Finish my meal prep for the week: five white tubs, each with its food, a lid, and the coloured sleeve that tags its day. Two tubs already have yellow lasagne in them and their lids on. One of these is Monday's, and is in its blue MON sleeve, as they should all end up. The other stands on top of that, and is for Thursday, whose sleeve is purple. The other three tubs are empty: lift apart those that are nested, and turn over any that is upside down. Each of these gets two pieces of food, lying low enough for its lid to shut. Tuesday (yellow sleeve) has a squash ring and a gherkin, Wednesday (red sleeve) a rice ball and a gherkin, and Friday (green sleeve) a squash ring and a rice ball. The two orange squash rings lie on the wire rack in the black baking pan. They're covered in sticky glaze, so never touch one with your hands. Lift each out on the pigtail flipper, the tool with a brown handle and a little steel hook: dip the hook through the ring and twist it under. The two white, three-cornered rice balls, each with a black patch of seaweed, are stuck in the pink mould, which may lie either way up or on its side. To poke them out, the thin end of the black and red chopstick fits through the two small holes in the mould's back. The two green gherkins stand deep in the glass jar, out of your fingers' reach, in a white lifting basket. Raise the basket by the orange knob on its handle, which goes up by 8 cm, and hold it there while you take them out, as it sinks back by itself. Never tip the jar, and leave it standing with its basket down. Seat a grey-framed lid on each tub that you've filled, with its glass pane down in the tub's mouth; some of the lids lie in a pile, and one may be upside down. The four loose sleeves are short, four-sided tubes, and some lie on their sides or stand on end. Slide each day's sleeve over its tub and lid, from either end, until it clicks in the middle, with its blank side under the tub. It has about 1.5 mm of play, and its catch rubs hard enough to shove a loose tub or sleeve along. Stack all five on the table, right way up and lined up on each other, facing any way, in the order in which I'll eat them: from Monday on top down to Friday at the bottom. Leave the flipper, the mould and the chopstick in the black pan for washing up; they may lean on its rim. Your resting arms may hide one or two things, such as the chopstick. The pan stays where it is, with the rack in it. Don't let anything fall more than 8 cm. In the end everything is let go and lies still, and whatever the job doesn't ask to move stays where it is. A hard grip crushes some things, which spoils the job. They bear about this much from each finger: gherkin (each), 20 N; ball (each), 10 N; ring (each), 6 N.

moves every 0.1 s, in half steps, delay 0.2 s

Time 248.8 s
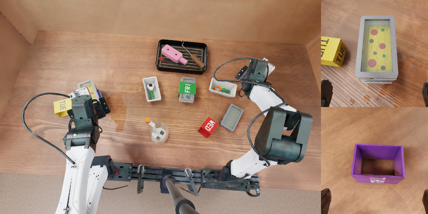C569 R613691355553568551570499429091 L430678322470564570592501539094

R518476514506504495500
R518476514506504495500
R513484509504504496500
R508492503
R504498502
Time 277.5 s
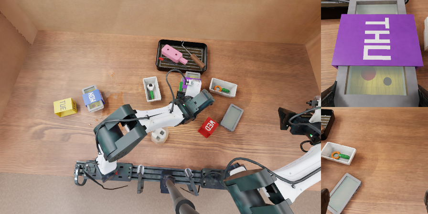C569 R618652301506559581600499494094 L537694338517567573598497480070

L488498505505494506490
L492498503504496504490
L496496502
L500496500
L502496500
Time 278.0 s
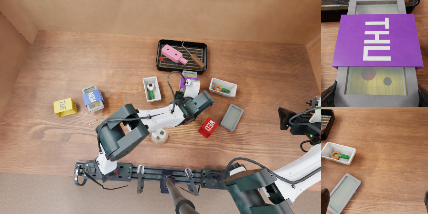C569 R618652301506559581600499494094 L535695339512565575599501483070

L502496500
L502496500
L502496500
L502496500
L502496500
L502496500
L502496500
L502496500500500498523
L502496500500500498523
L502496500500502498518
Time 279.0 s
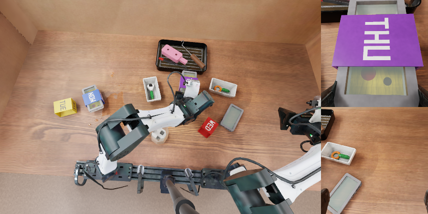C569 R618652301506559581600499494094 L535695339512564576599502483073

L506498497
L506500497
L504500498
L507490493
L509480489
L506464481
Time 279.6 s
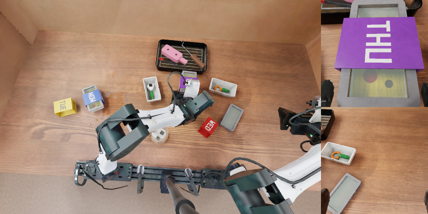C569 R618652301506559581600499494094 L534694339511564576599502484091

L508442479
L510420479501500492500
L510408481503500490500
L515398468497506492500
L518392456492514497500
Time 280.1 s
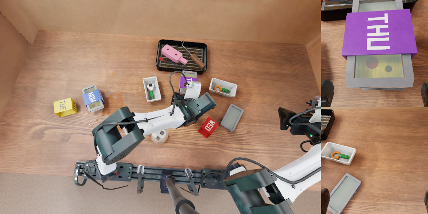C569 R618652301506559581600499494094 L534688334510567574598505482091

L533400446486522497500
L548416439480528496500
L542446454481524496500
L547468445478528500500
L546482435475532507500
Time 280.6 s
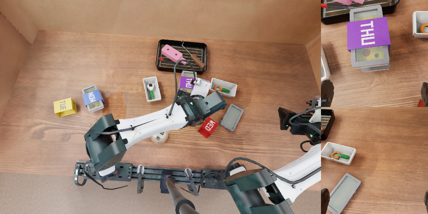C569 R618652301506559581600499494094 L538672324516574566595506470091

L547488443478528504500
L552508439477530506500
L550528433473532515500
L545528443477528512500
L545536443475530511500
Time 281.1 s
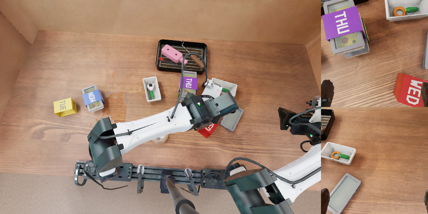C569 R618652301506559581600499494094 L544668312522583552589505455091

L539542448475528511500
L537546450477528512500
L532550459479526512500
L525548469483522510500
L520542478485518508500
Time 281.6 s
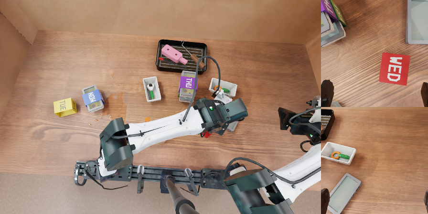C569 R618652301506559581600499494094 L551674303524590537581503441091

L518538482488514505500
L517536484488512505500
L515536486490512505500
L513538487491512507500
L513540487491512507500
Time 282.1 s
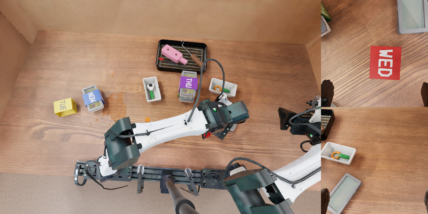C569 R618652301506559581600499494094 L552678300524592531577501436091

L511542487491510507500
L509536489493508507500
L505530489493508507500
L505528491495506507500
L503528492495506507500
